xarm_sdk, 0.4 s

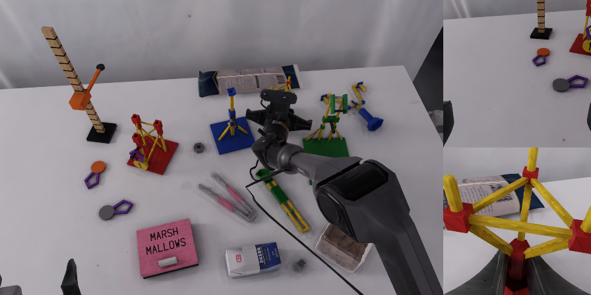R 601 -147 27, 88 -28 -38, -30 -95 0, 16. L 169 324 146, 91 19 -36, 15 -98 -13, 105. Camera 3 5 707, 58 1 -82, -4 -100 -4
right.set_servo_cartesian([600.7, -147.3, 27.3, -180.0, -67.8, -17.4])
right.set_gripper_position(126)
left.set_servo_cartesian([169.4, 323.6, 146.4, -160.6, -67.6, -9.3])
left.set_gripper_position(850)

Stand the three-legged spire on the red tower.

right.set_servo_cartesian([600.5, -143.3, 81.3, -165.2, -66.8, -30.8])
right.set_gripper_position(108)
left.set_servo_cartesian([194.8, 299.2, 188.0, -182.3, -62.1, 6.0])
left.set_gripper_position(452)
